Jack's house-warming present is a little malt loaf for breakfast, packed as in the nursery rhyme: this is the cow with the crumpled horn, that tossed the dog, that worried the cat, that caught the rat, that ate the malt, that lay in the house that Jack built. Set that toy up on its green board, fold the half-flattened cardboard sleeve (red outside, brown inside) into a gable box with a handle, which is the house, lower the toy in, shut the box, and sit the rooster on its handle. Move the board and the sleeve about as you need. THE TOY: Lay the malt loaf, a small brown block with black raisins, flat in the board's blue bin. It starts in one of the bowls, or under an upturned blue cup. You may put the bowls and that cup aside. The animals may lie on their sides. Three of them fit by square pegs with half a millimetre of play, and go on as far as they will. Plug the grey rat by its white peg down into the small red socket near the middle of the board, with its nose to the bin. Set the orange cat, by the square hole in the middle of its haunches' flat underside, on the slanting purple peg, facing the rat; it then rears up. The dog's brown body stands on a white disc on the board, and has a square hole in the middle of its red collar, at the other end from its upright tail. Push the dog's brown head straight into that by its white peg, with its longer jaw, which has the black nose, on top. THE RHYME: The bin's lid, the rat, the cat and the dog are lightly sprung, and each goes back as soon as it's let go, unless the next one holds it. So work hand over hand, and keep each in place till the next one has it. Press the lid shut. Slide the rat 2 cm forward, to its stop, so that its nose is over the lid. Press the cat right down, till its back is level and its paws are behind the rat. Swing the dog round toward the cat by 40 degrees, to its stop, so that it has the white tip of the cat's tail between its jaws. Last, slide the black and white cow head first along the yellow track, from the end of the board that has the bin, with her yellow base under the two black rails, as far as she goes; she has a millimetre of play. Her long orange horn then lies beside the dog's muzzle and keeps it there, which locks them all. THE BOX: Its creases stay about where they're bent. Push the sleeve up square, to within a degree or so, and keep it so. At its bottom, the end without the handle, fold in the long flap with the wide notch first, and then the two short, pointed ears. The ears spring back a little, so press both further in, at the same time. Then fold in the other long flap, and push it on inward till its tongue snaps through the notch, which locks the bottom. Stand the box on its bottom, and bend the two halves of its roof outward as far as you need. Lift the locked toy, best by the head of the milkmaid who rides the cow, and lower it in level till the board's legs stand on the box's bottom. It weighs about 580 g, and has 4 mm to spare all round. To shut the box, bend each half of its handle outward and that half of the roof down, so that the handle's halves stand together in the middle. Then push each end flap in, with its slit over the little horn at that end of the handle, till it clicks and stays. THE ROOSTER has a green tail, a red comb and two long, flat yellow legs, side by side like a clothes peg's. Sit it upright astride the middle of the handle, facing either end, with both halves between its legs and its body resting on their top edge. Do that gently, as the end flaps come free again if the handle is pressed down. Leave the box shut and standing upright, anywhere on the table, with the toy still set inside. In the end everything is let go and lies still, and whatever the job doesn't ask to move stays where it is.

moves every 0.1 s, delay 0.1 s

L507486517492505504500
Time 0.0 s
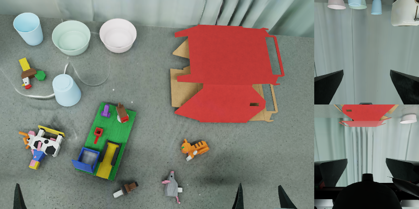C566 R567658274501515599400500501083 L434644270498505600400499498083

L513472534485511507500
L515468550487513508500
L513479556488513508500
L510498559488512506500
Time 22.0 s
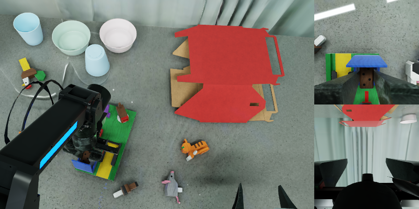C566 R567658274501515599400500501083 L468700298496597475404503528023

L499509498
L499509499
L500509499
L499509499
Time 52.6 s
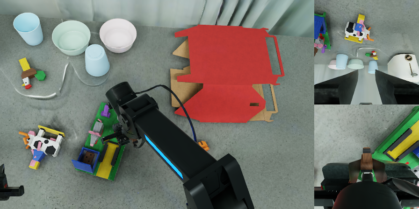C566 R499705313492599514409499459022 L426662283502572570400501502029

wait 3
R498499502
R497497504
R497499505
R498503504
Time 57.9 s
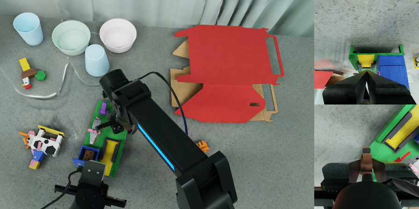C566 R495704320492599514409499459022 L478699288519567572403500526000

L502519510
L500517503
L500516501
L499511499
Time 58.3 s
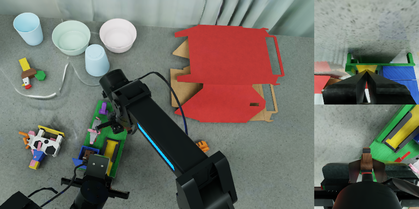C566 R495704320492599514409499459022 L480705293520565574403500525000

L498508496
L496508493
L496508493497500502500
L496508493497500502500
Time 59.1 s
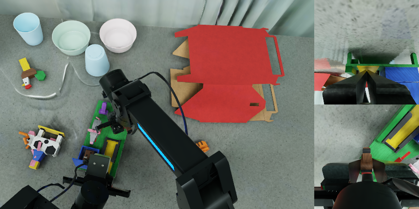C566 R495704320492599514409499459022 L480705294520563575403501525000

L498505496
L497505496
R501500501500497500490 L498506496
R500500503500494500490 L498505496
R498500505500494500490 L498505496
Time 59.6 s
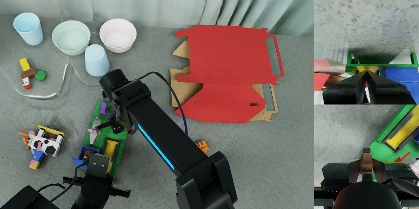C566 R495704321493599514410499457022 L480705294520563575403501525000

R496500505499496501490 L498506496
R497500501498498501490 L498506496
R496500501498498501490 L498505496
R495500504 L498505496
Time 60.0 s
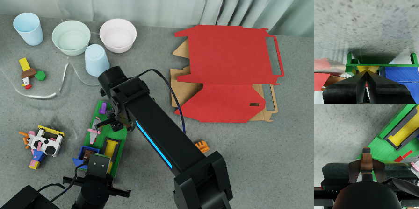C566 R494704322493599514411500455022 L480705294520563575403501525000

R495500505 L497505496
R496501503 L498505496
R497500503 L498505496
R497500503 L498505496
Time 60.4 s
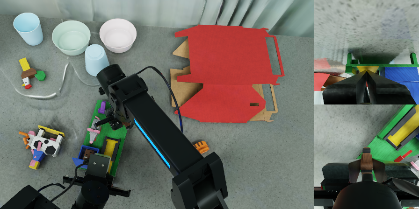C566 R494704323494599513411500454022 L480705294520563575403500525000

R497500502 L498505496
R496501502 L498505496
R497501503 L498505496
R497500502 L498505496
R497500502 L498505496
R498501501500500501514 L499503498499500500500
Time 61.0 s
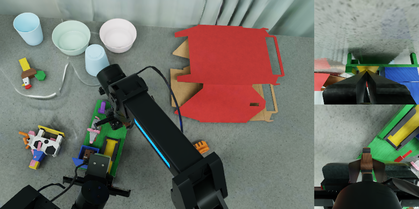C566 R494704323494599513411500454022 L480705294520563575403500525000

R500501500500500500508 L500500500
R500497498500500500508
R500493494
R501479493 L497490488
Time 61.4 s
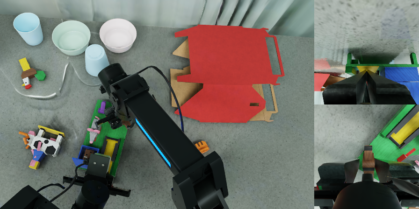C566 R494704325494599515411501455032 L480705294519563575403500525000

R502466491 L494479476
R511465491495505501511 L496457480
R520473492492510503511 L500437494505499497500
R527487490488515504517 L505429507504500497500
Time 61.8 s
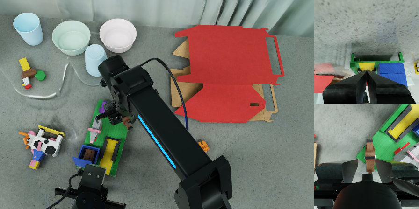C566 R497693325494599514408501460042 L478694285520567572404500527000

R531492490486518505512 L507434511498502498500
R537494489485523507507 L508455512497504498518
R543496487483528509500 L507476509497504498518
R544501484481531509500 L506489507499503498532
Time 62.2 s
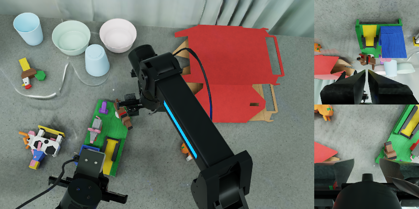C566 R512692325493600504401494484054 L479679287522570568404502529009

R543504482480532509500 L508484511502502497521
R541506479480533509500 L515477521497507494518
R537506477481533510500 L522471531492512491509
R534507477482533510500 L524467540486517484505
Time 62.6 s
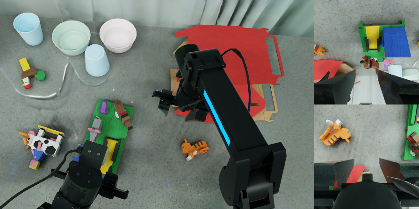C566 R532695321482598488407487534054 L483676293530576557407510536042

R533508478482533510500 L523470541482521480500
R530511477482533510500 L515470541483521474500
R528513476482533510500 L509470539485520471500
R526517475482533510500 L496473539489517467500
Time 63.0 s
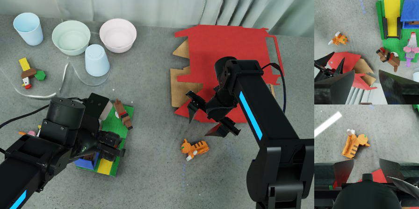C566 R547701315467593481431490572054 L487669309562574526425547547042

R524521475482533510500 L488477539492514464500
R511511483488521508500 L491484525498509475500
R497501491494509505500 L500487511503505489500
R487494495497501505500 L507486505507503497500
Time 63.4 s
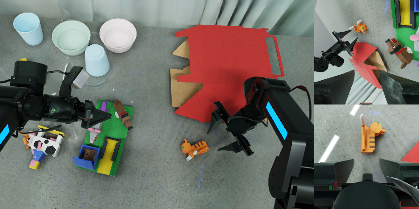C566 R556707311457588481455497589054 L483668317584554511448573545042

R488493494497500504500 L505488507507502498500
R491493493497500504500 L501490508507501499500
R492494493497500504500 L501489508507501499500
R493495495498500503500 L501492507506500499500
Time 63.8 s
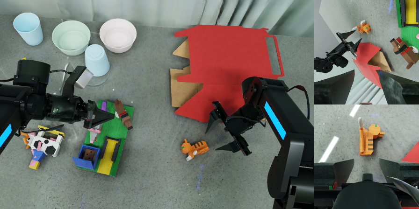C566 R554706311455587480455497589054 L484666318584553511449572548042

R495497496 L501494504504500499500
R497498497 L500497502
R499499499
hold
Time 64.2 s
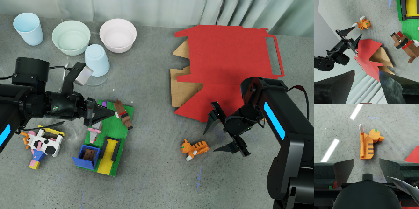C566 R553705310454586479455498589054 L484665319585551513450570550042

hold
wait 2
R497506499
R494511498
R492514497
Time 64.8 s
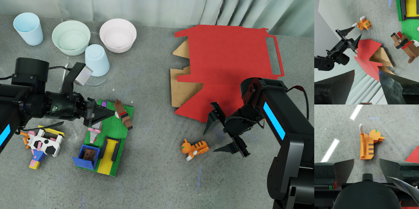C566 R552707309454586479455497589054 L484665319585551513450570550042

R494510498
R496509499
R497509499
R496510498
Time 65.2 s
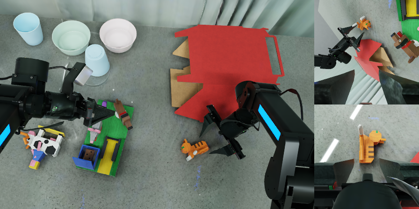C566 R551710309454586480455497589054 L484665319585551513450570550042

R496509498
R497507499
R498506499499501500488
R498506498499501500488
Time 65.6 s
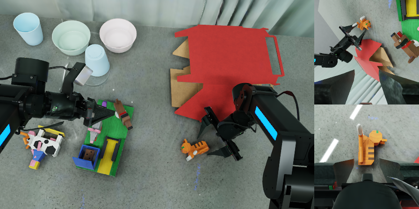C566 R549712308454586479455497589050 L484665319585551513450570550042

R498505498499501500477
R498503499500500500483
R499502499500500500491
R499502499500500500495
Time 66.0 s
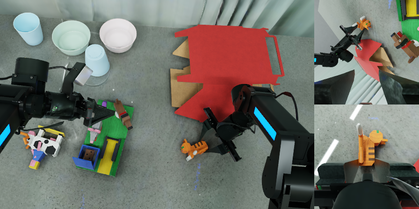C566 R549712308454586479455497589032 L484665319585551513450570550042

R500502499500500500495
R500502499500500500495
R500502500500500500489
R500502499
R500502499
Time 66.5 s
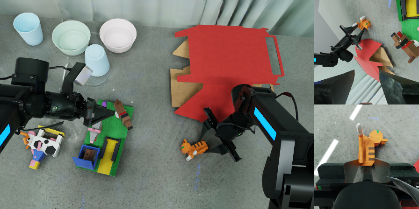C566 R549712308453586480455497589032 L484665319585551513450570550042

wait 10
R500486500 L508505502
R499471500 L517510503
R483459503505499505490 L514509503
R468455509511498510490 L506508502
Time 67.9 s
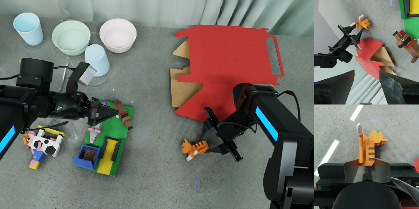C566 R548705308453586481455495589032 L489666319585550512451570551042

R452459513516497515490 L499505502
R446463515518497517490 L499505501
R444464518519498518490 L499505501
R443463519520498519490 L499505501
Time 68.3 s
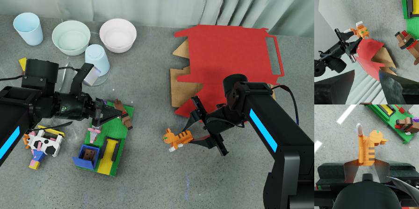C566 R529692312438578494454469583032 L489666319585551513450570551042

R443462519520498519490 L500503501
R443461520520497519490 L500502500
R444459520520497519490
R444459520521497519490
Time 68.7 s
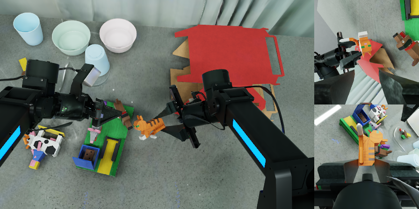C566 R508680317422562508461442571032 L488667319585551513450570550042

R465471514514499513490
R486482509507500507490
R499491505502500503490
R502493505
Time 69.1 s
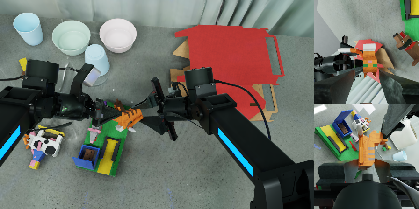C566 R499674320416553513466431565032 L488667320585551513450570550042

R500493504
R498492503503499502490
R499493503
R499494502
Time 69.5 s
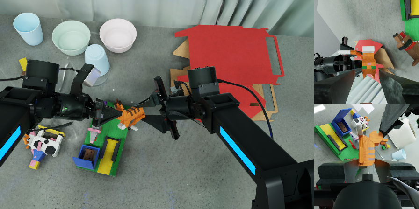C566 R499674320416553513467431564032 L488667319585551513450570550042

R500496502
R500497501
hold
hold
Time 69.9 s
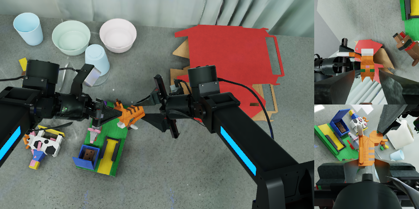C566 R499673321416552514467430563032 L488667319585551513450570550042

hold
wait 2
L506504501
L511508502500500499500
L513510503
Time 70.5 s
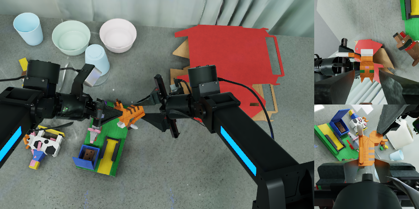C566 R499673321415552514467429563032 L490668320585551513450570551042

L508506502
L506504502
L506504502
L507505502500500499500
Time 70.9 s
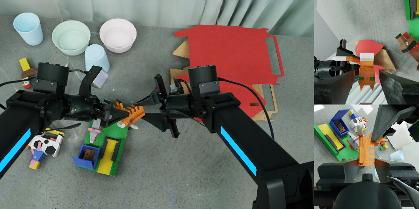C566 R499673321415552514467429563032 L494670320585551513450571551042

L507505502
L505503501
L505503501500500500491
L505504502500500500491
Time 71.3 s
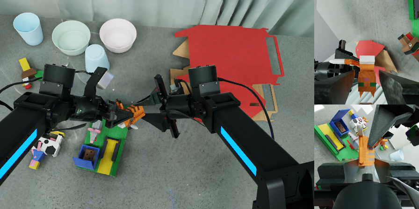C566 R499673321415552514467429563032 L496672320586550513451571551040

L504503501500500500477
L502501501500500500481
L500499501500500500489
L500500501500500500495
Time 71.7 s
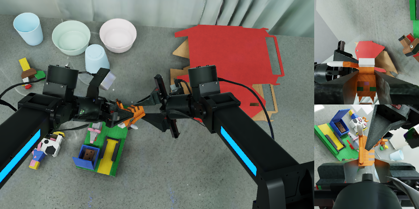C566 R499673321415552514467429563032 L497673321586550512451571550022

L500500501500500500495
L500499501500500500495
L500499501500500500488
hold
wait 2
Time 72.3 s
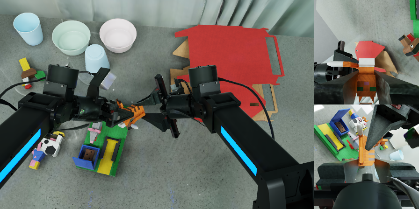C566 R499672321415552514468429563032 L497673321586550512451571550022

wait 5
R500500500500500500514
R500501499500500500507
R506497499500500500512
R512493499500500500506
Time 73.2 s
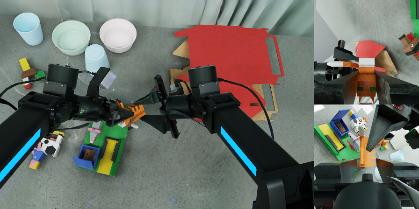C566 R499673320415552514467429563041 L497672321586550512451571550022

R522487498
R528484497
R519489498
R509495500
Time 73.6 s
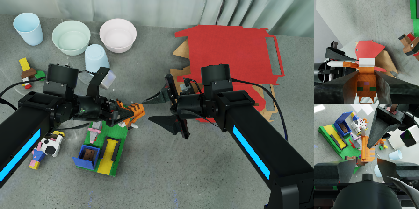C566 R507668319415551514468429563045 L497672321586550513451571550022

hold
hold
hold
hold
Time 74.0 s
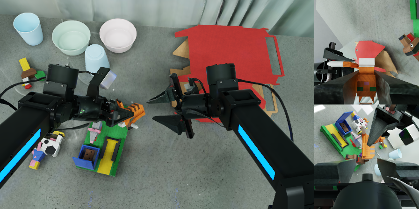C566 R507668319415552514467429563045 L497673321586550512451571550022

hold
hold
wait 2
R518495495511500493500 L495495519498495512490
R535489491522500485500 L491490538496489524490
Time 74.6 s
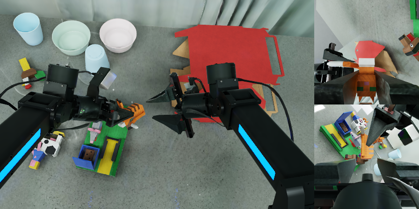C566 R508667319416552514466429561045 L497672322584552513449570550022

R546485488530499479500 L484497541494487532490
R550488489531499476500 L480511532492486534490
R551493485528499474500 L474526521490487536490
R550494482527498473500 L469528517492487536490
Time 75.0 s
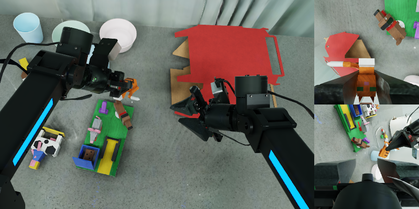C566 R526662312432564535446423533045 L490671340552582522417542537022

R551496479526497471500 L466532510494489535490
R551498477525497470500 L465536506495490534490
R551500474522497468500 L473535499496493525490
R551501472520497467500 L481531494497495516490
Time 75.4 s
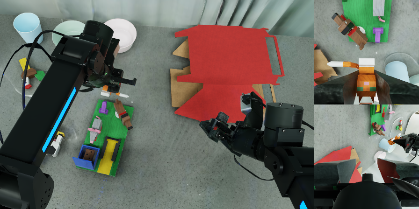C566 R543661304451570552423437513045 L481681343517596522404511528022

R550504470518498465500 L490525493499497507490
R550506468516498464500 L496520494502498503490
R549508466513498463500 L500508498503498500490
R549509465511499463500 L501499503503498500490
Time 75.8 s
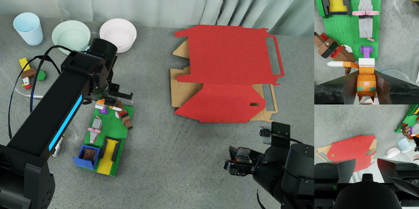C566 R561663291479572566404472500045 L477692339507598518403502525022

R531505479507499476500 L501495503
R514501494503499488500 L500495501
R503497502502499496500 L500496501
R502498501 L500496501
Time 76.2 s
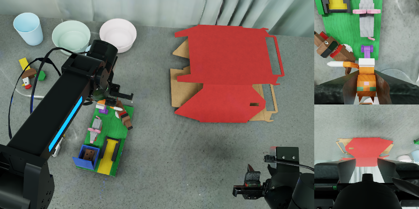C566 R571666284497571570400498497045 L477692340507598520403502525022

R502498501 L500497500
R502498501 L500498499
R501498501
hold
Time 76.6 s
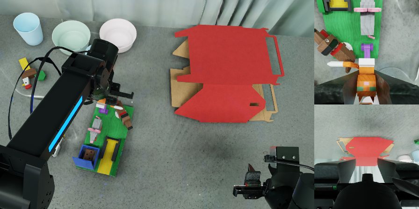C566 R572665284497571571400499497045 L477691340507598521403502524022

hold
hold
hold
L499502498
L498504496501500499490
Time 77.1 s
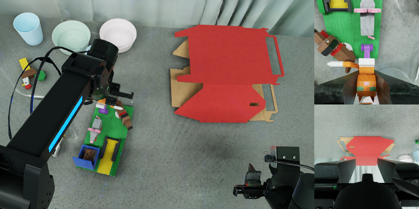C566 R572665284498570571400499498045 L477691340507598520403502524022

L499504498
L500504500
L499505498
L499504497
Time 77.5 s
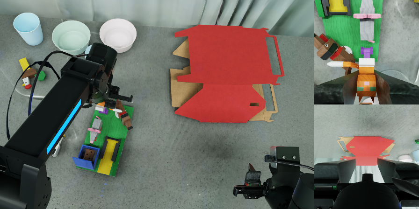C566 R572665284498570571400499497045 L476693338507597521403502524022

L499505497
L499506495
L499506495
L499505496
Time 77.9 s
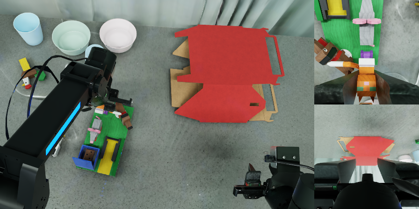C566 R572665284498570571400499497045 L476695337507597522403502524022

L499505496
L500505496
L500505496
L499505496
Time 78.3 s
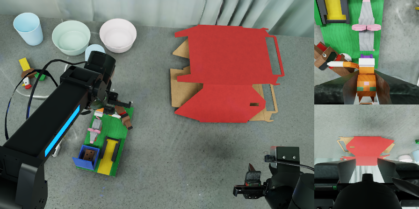C566 R572665284498570571400499497045 L475696335507597522403502524022

L500504497
L500503498
L500502498
L501502498
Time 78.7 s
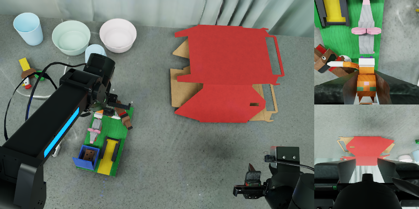C566 R572665284498570571400499497045 L475697335507597522403502524022

L500502498
L500502498
L500502498
L500502499
